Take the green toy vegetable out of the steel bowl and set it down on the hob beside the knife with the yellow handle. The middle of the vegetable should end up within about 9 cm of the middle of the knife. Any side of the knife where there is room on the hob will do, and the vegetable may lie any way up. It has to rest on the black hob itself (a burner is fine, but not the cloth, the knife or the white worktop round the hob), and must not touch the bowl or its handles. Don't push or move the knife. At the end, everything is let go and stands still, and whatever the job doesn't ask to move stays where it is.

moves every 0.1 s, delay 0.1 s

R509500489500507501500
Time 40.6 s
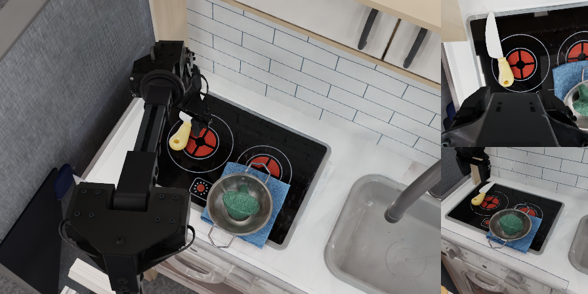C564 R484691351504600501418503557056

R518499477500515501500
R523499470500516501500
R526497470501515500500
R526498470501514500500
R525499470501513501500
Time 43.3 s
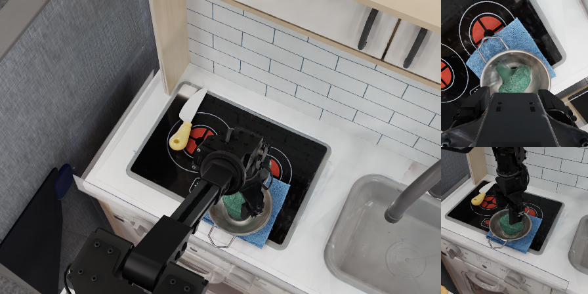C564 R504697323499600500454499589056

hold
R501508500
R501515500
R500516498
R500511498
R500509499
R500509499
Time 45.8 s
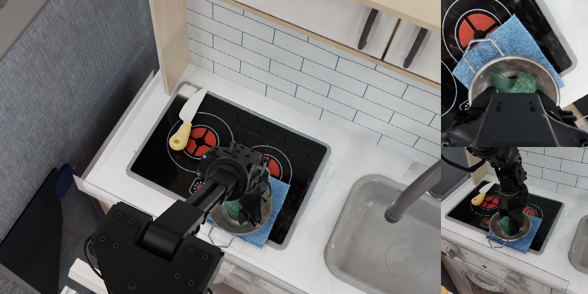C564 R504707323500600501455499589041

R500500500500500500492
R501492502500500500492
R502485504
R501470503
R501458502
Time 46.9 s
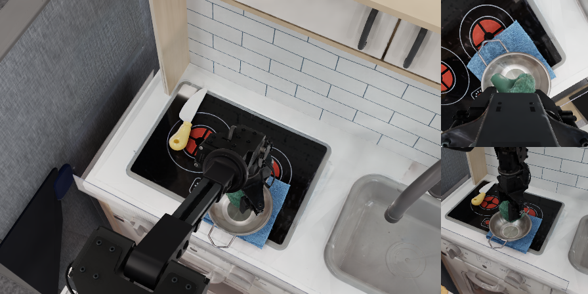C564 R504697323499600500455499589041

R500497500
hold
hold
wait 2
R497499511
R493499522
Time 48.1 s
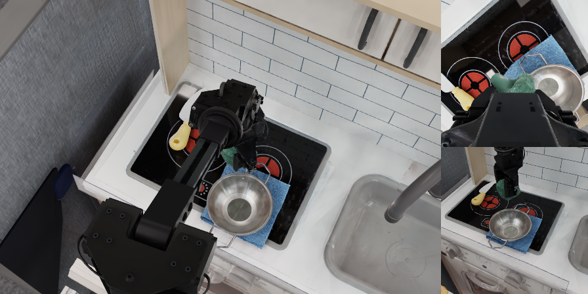C564 R502693340500600503456497590041

R491512532
R492519528
R493524521
R494525516
R496518511
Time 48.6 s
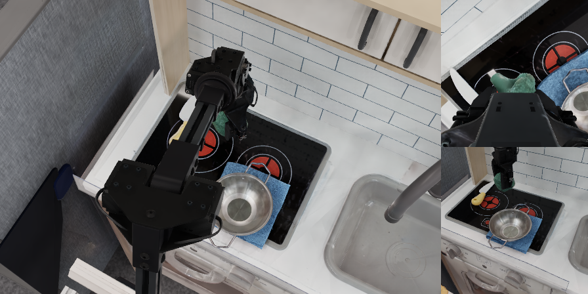C564 R500699353499600501455499589041

R497517506
R498516502
R498515500
R498513500
R498513498
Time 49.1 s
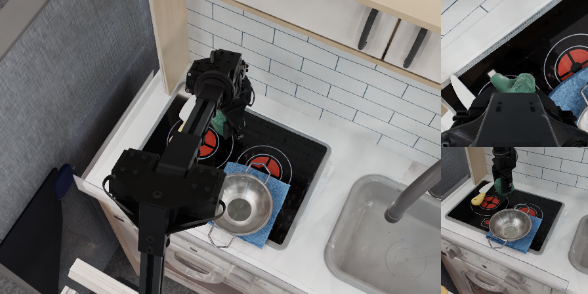C564 R499705356499600501455499589041

R498510498
R498510499
R499512500
R499513499
R499510499
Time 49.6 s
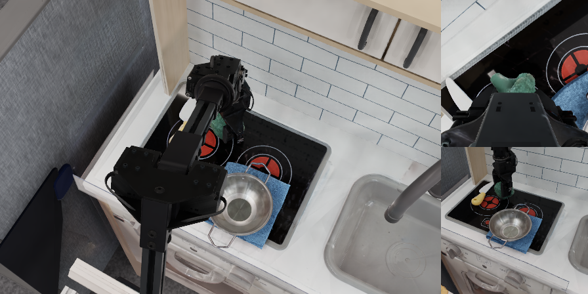C564 R499708356500600501455499589041

R499507499
R499505499
R498505500
R499505500
R499505500
R499504499
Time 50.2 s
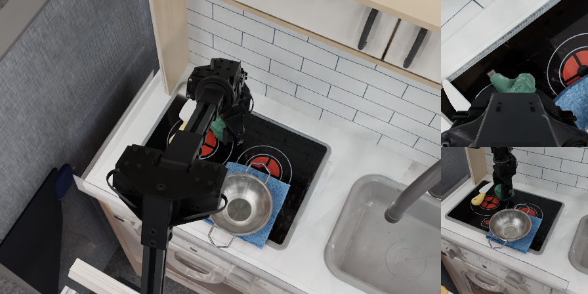C564 R499709356499600501455499589041

R499502499
hold
hold
hold
R500500500500500500516
R499500500500500500516
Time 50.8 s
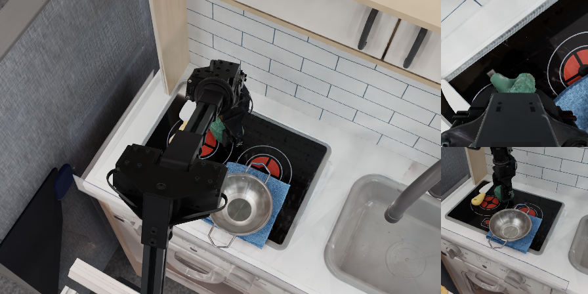C564 R499710356499600501455499589043

R500500500500500500510
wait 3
R501491502
R501482504
R501463503
R501448501
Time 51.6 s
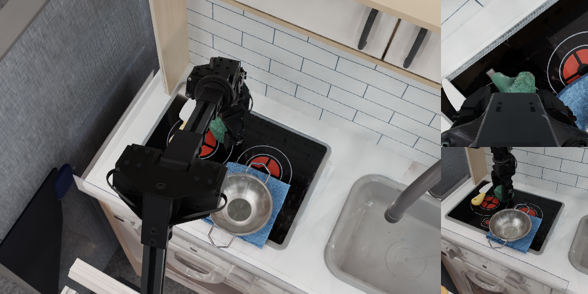C564 R499708356499600499455501590055

R502460503
R502483502
R501495499
R501497499
R501497499
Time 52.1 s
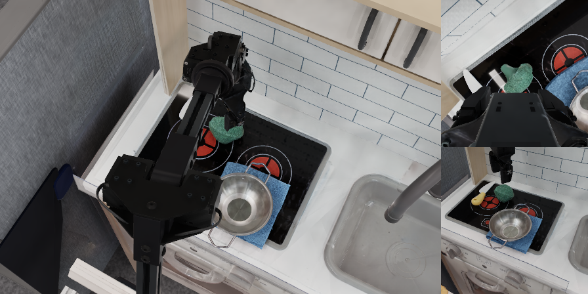C564 R499696357500600502455498589055

R501497498
R501497500
hold
hold
hold
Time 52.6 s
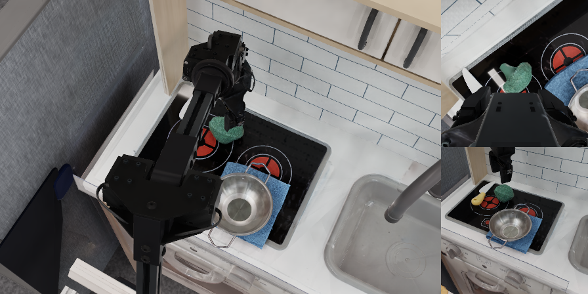C564 R499695357499600501455499589055

hold
hold
hold
hold
hold
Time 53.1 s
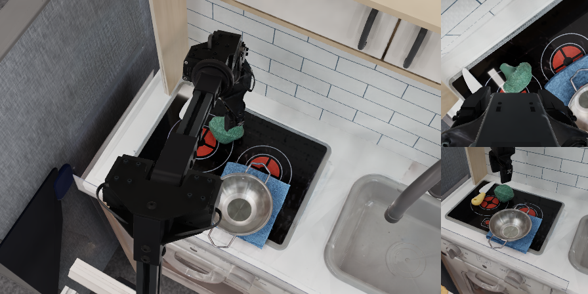C564 R499695357499600501455499589055

hold
hold
hold
hold
hold
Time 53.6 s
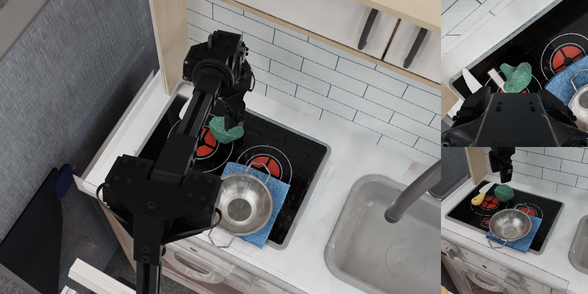C564 R499695357499600501455499589055

hold
hold
hold
hold
hold
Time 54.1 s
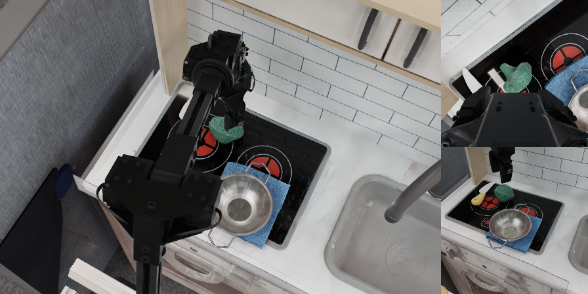C564 R499695357499600501455499589055

done
